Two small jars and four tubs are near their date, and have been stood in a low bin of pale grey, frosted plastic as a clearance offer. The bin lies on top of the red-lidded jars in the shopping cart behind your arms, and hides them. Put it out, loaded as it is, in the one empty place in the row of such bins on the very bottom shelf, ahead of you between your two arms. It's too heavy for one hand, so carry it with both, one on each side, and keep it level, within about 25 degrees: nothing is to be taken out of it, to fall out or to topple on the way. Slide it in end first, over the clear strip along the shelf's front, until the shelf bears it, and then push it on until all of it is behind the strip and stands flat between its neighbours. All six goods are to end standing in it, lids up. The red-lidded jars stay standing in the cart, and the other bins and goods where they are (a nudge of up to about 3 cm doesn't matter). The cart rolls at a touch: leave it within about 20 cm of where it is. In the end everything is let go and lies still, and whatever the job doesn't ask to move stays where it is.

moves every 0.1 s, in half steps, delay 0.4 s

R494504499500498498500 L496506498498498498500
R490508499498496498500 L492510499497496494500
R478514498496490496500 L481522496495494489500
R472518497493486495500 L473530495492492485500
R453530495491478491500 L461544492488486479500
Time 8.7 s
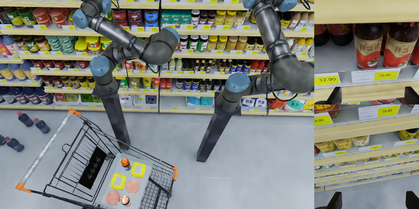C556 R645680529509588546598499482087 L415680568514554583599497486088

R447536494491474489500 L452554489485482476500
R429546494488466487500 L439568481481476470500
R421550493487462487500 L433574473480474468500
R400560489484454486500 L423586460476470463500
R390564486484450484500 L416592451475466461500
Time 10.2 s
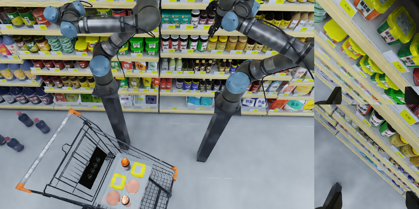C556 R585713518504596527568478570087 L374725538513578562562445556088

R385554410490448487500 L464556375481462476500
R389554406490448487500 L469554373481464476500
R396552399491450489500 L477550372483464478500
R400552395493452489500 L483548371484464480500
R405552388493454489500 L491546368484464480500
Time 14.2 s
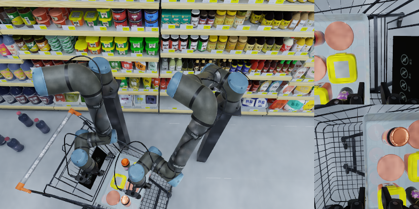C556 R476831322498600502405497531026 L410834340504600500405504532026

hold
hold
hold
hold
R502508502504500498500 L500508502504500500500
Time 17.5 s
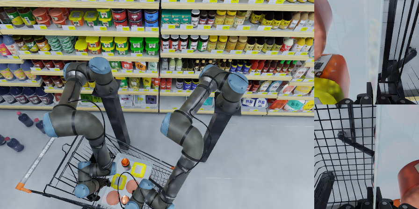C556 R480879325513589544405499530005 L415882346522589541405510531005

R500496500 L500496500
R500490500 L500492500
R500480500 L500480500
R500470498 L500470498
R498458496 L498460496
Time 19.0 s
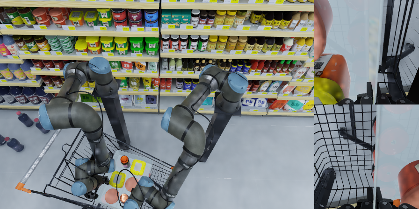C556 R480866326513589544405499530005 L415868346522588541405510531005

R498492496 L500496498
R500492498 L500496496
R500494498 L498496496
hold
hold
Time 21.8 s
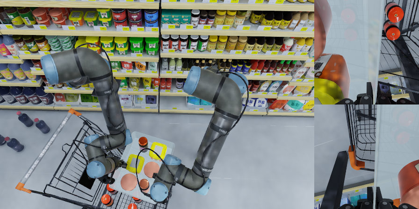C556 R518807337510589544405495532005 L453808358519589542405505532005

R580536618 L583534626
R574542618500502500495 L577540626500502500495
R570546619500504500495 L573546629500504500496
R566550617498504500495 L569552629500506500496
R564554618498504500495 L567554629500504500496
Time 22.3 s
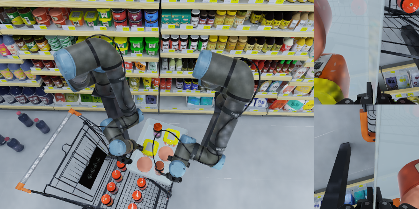C556 R536812360511589544406495534005 L472812382520589541406505534005

R555562615498506502495 L561562628498506502496
R549570613498506502495 L555568629498506502496
R538582606498508502495 L544582622496508502496
R532590601496508500495 L535590617496508502496
R522604590496510500495 L528602609496508502496
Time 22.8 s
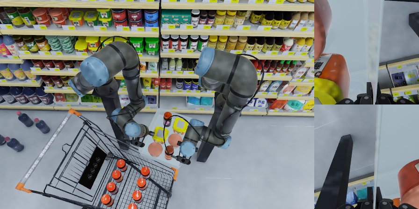C556 R551823386512590542407495536005 L488823410521590539407506537005

R518610589496510500495 L524608606496510502495
R513616581498510502495 L519616598496510502495
R511618579498510502495 L517618595496510502495
R507622578498508502495 L512622591498508502496
R505624578498508500495 L510624591498508502496
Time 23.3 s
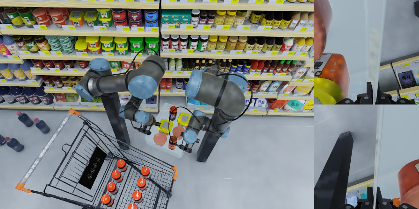C556 R558842407513591538410495542005 L497842436521591535410505542005

R501624578498508502495 L506624592498508502496
R501622578498508502495 L504622592498506502495
R498622585498506502495 L500620593498506500495
R498622587 L498620593
R494620589498504500495 L492620593498504500495
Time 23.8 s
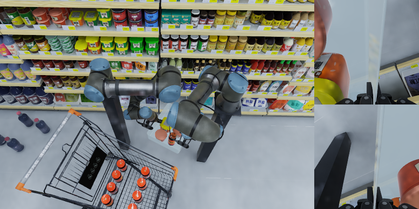C556 R560869424515593535413495549005 L501869457522593530413505549005

R494618591 L492620593
R495618597 L489618596498502502495
R495618599500500502495 L489616596
R498616603498498502495 L486614594498498502495
R500614605 L488614592
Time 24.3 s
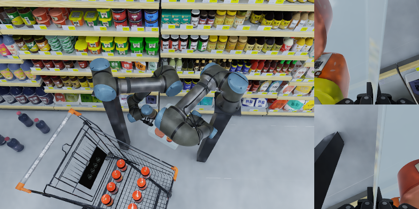C556 R558899443515594532415495553005 L501899479523593527415506552005

R506612608498494500495 L488612588498492502495
R510610608500492500495 L492610585498492502495
R519606611500486500495 L495606579498486500495
R525604612500484500495 L499604577500486500495
R537598615500478500495 L505598566500478500495
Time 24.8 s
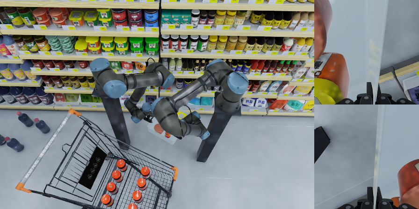C556 R556923463514594531415495552005 L499923498522594527414505551005

R543594616500476500495 L509594557500476500495
R546576607500470500495 L510576537500470500495
R545562598500468500495 L510562521500468500496
R538538572502470500495 L508538499500468502496
R530524555502474500495 L505524491500472500496
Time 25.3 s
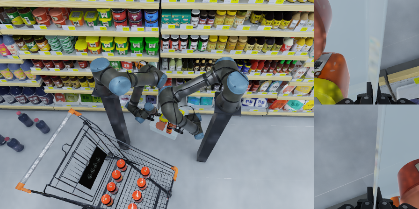C556 R561948490509594532408495540005 L500948517517594528408505539005

R518508532502480500495 L498510484500480500496
R513504525500484500495 L496504484500484500495
R509500511500490500495 L496502486500490500496
R509500509500492500495 L497500490500492500496
R508500503 L498500496
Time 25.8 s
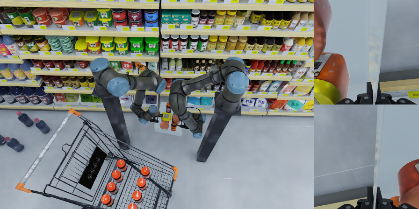C556 R568957506502594533402495519005 L502957518511594531402506518005

R506500501
R506500499
R506500499
R506500501
R506500499
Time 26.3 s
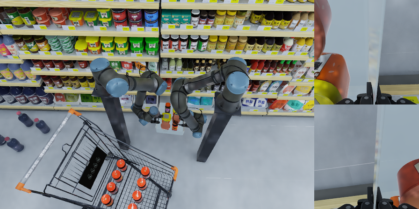C556 R568957508500594533401495513005 L502957516509595531401506512005

R506500499
R506502499
R504502500
R505504507 L499502506
R506504513 L501504512
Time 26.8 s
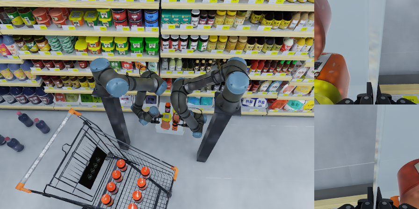C556 R568957508499594533401495513005 L502957516510594532401506512005

R507508529 L503506526500498502496
R508510539500498498495 L504510534
R511514561500496500495 L504514552500496502496
R513516575500494500495 L507518564500494500496
R513518583500494500495 L506520570500494500496
R513520583 L508520570500494500496
R513520583500496500495 L506520570
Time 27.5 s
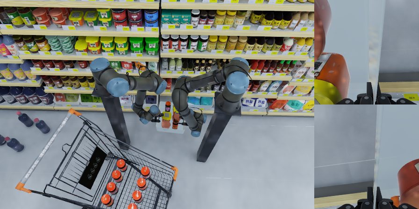C556 R570959515500594533401495512005 L503958522509594532401505511005

R513522583502496500495 L506522570502494500496
R511522581502494500495 L506524570
R513522581 L506524570502496500496
R511522581500496500495 L506524572500496502496
R513522581502496500495 L506524572
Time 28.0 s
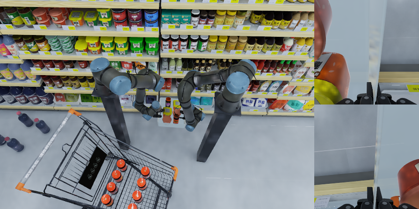C556 R572963532498594533401495509005 L505962537508594533400506507005

R511524581 L504526572502496502496
R511524581 L504526574
R510524571502498500495 L503526564
R507522564 L501522558502498500496
R506518550 L499520542
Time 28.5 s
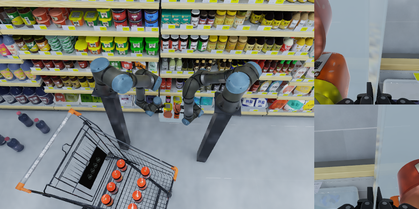C556 R574968552497594535400495504005 L507968555506594534400505504005

R505514542 L498516536
R505512530502500500495 L499514526
R505510526 L498512522
R504508516 L498510514
R503504512 L497506510
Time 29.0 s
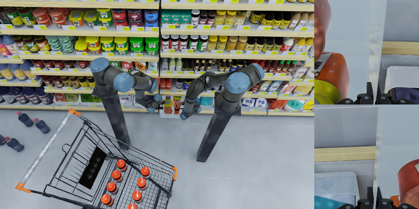C556 R575972565496593536400495503005 L508972567506593536400506503005

R503502506 L496504502
R504500504 L496502500
L496502498
L496502498
R502500502 L496502500
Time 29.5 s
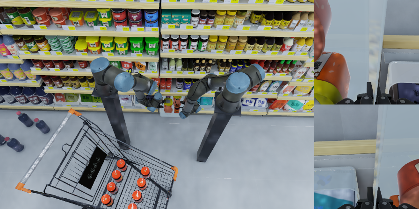C556 R575974569496593536400495503005 L509973571506593536400506503005

R502500504 L496502500
R504500502 L496502500
L496502500
hold
L496502500
L496502498
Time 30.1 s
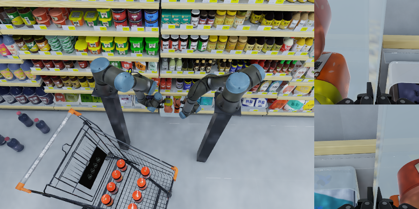C556 R575974569496593536400494503005 L509974571506593536400506503005

R503502506 L496504502
R503506510 L497508506
R503508510500500498514 L497510506500500502514
R503506506500500498513 L496508502500500502514
R502502502500500500513 L496506500500500502514
L498504496
R500492496 L497494492
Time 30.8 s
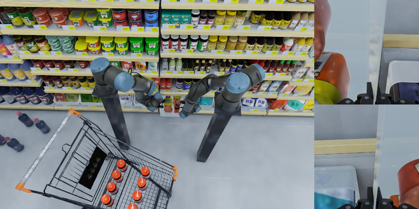C556 R576975570496593536400495503005 L509974572506593536400506503005

R501482492 L496484486
R500458478 L500458478
R495438472 L500444466
R491430453 L502434447
R490432445 L503436439
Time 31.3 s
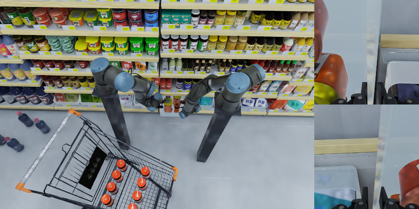C556 R577974569497593536400495503018 L508974572505593536400505503018

R486440427 L505442423
R485444419 L506448413498500498500
R479454408498498502482 L511458402498500498482
R479458404498498502482 L513464398498500496482
R476470398496500502483 L514474394498500496483
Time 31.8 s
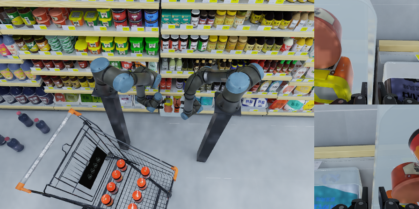C556 R576962559497593536400495503018 L508962562505593537400505503018

R476478396 L514480390
R475496402496500504500 L512498396496500498500
R476510408 L513512404496502496500
R482540430496500504500 L508540431496502496500
R486558449496500504500 L504560445496500496500
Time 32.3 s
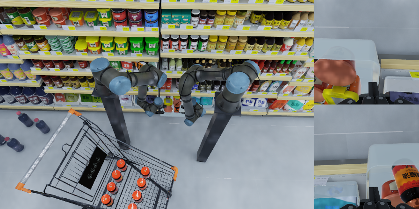C556 R572953535496594534400494503000 L510953537507593535400507503000

R492570485 L502572482496500496500
R496568502496498504500 L500572500
R499558528 L499562528
R503548542 L498552538496500500500
R502532554 L498534553
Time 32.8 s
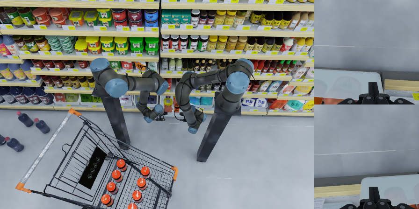C556 R568960522493594533400491503000 L513959523510594533400509503000

R501524558498500500500 L498526555
R501518562 L499520559498500498500
R501518564496500502500 L501520560
R501516566 L501520562496500496500
R503518566 L501520562
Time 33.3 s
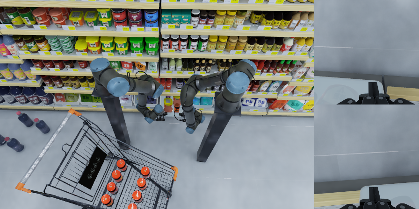C556 R568971529491594532401490502000 L513970531511594531401510503000

R501518566498500498500 L499520564496500496500
R503520566 L499520564
R501518566496500498500 L499520563496502498500
R501518564 L501518560
R501514562496500498500 L501516558494502499500
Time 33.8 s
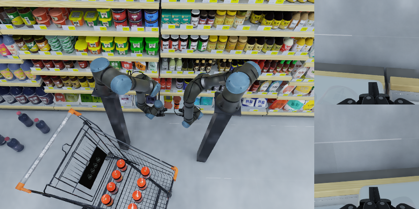C556 R569975544491595530401489502000 L513974545512595529401512503000

R501514558 L500516556
R502510550 L499514548
R501508542 L498510538
R501504530498500500500 L499506526496500498500
R501502524 L498504520
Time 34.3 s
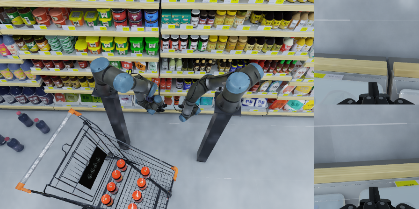C556 R569979560492596527400491502000 L514978561514595526401513503000

R502502514 L499504512
R501502512 L499504510
R501500506 L500502504
hold
hold
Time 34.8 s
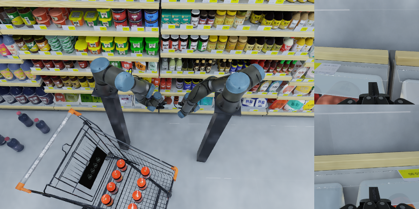C556 R569980566492596526400491502000 L514979568514596525401514503000

R496498504
R496498504
R496498504
hold
hold
